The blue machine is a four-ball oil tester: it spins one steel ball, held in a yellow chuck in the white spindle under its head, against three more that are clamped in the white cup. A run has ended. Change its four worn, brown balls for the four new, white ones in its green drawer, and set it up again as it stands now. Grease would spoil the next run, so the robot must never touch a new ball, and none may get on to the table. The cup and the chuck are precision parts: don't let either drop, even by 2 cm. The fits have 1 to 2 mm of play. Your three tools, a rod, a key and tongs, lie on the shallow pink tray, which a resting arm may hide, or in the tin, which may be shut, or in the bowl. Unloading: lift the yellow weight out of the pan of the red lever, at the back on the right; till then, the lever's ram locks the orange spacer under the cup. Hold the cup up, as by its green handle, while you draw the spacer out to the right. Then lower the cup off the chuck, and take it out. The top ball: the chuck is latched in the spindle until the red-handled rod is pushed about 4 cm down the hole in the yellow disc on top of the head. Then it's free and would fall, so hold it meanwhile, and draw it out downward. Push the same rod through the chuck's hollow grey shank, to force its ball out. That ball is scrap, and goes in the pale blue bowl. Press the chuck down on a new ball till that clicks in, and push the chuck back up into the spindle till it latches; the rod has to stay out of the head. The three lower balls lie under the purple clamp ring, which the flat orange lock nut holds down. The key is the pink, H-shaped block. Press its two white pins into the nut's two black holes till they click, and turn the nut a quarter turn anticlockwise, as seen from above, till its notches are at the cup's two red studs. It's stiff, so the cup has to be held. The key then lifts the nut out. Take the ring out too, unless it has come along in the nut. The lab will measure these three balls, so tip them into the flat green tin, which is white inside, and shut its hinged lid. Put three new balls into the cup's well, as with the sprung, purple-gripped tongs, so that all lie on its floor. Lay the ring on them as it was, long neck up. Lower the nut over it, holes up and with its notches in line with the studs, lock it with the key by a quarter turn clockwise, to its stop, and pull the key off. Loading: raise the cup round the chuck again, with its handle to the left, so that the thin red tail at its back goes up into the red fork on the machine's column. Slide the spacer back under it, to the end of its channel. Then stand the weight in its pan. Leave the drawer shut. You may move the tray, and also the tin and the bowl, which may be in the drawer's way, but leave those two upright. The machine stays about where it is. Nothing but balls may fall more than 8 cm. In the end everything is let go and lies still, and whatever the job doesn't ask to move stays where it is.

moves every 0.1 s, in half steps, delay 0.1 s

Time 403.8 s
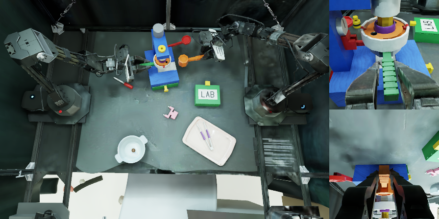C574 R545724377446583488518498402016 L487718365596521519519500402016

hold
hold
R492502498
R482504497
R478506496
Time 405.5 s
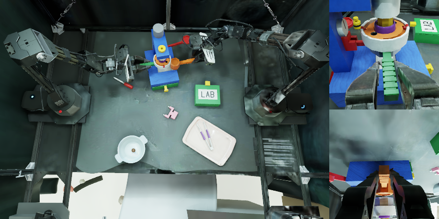C574 R534727374445582487518497402016 L487718365596521519519500402016

R488498498
R487498500
R488500498
R488500498
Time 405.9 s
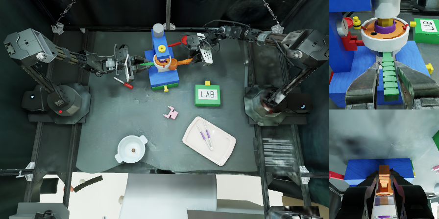C574 R531727374445582487519497402016 L487718365596521519519500402016

R487500500
R486500498
R492498500
hold
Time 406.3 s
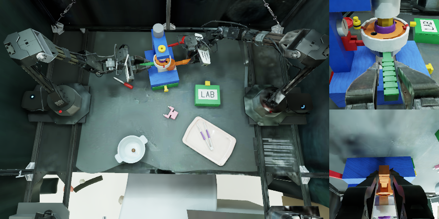C574 R529728373445582487518497402016 L487718365596521519520500402016

hold
hold
hold
hold
hold
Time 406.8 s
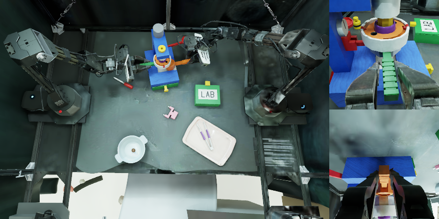C574 R529727373445583487519497402016 L487718365596521519520500402016

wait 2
R492502500
R486502498
R480502496
R478502496
R476502495498500499490
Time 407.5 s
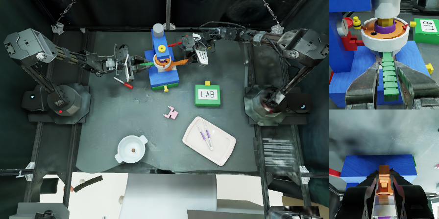C574 R526728373445583487519498402016 L487718365596521519520500402016

R476502497
R478502497
R480502496
R484500497499500502490
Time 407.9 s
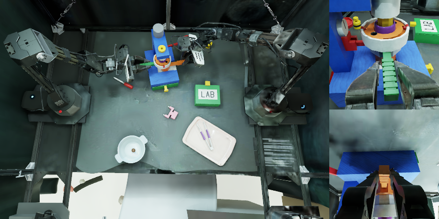C574 R522728372445583487519497402016 L487718365596521519520500402016

R486500498
R486502498
R486502498
R487502496
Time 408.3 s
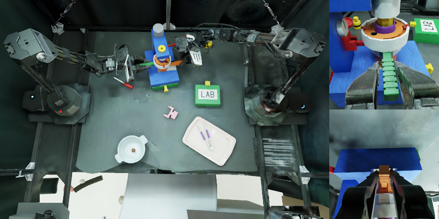C574 R520728372445582487519497402016 L487718365596521519520500402016

R492500498
R497502497
R497500497
hold
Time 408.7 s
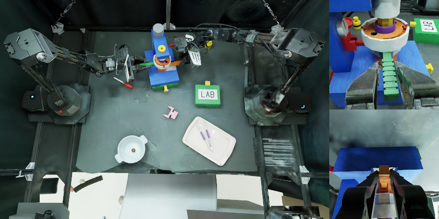C574 R519728372445582487519497402016 L487718365596521519520500402016

R496500499
R495500496
R495500496
hold
R496500499
R496500499
R496500499
R496500499
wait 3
R496500499
R499502498 L501504502
R499504498502500501490 L500508500
R501504498 L500506500
R501506498 L500508500
R501504498 L500506500
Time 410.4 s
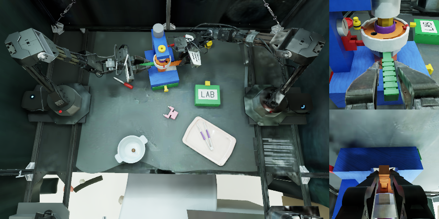C574 R519728372445582487519497402016 L487718365596520519520500402016

R501504498 L500506500
R499504498500500500525 L500508500500500500525
R501504498500500500525 L500506500500500500525
R501504498500500500519 L499508502501500502520
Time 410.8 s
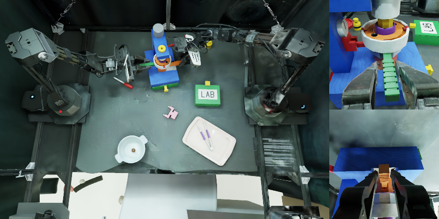C574 R519728372444582487519497402036 L487717365596519519520499402037

R506504500 L498508501
R506506500 L498506499
R506504500 L500504500
R506502502
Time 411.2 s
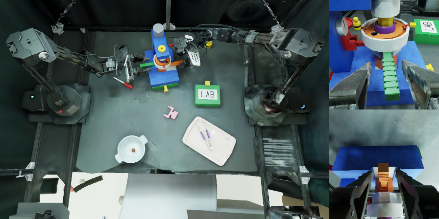C574 R518728372444582487519497402039 L487718365596520519520500402040

R504504499
R506504502
R504502501
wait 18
R513468504 L470482495
R529434509 L440464490
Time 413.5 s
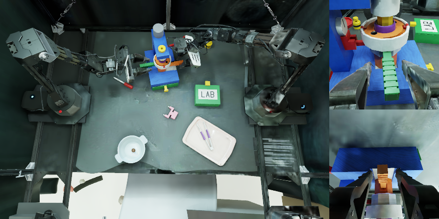C574 R520728371445583486520497402039 L487718365596520518519501402040

R546434526502502494500 L422454489
R555452546505504491500 L417458492
R543470544505504491500 L435474493
R542486548505504489500 L463490497
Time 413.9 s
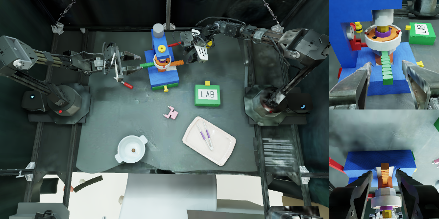C574 R529722376450586487518495402039 L475709363596519519519501402040

R546494549506504487500 L482504499
R553500560507506485500 L490508499
R535498544505504491500 L492510500
R535504544503504490500 L491508502
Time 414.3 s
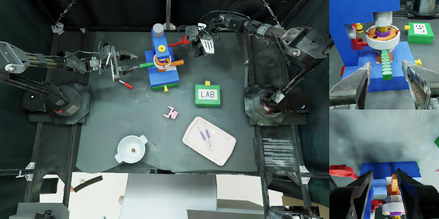C574 R538722384457590490515496401039 L474708362596519518518502402040

R542508548504504487500 L492510500
R552512562505504483500 L495504503
R535506544503504489500 L497502503
R535506544503504489500 L498502501
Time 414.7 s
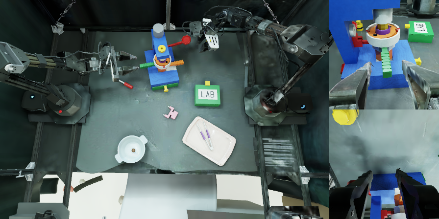C574 R545725391464593492514497401039 L473709362596520519519501402040

R541508550504504487500
R548512554505504485500
R537506544505506489500
R528504538505504491500
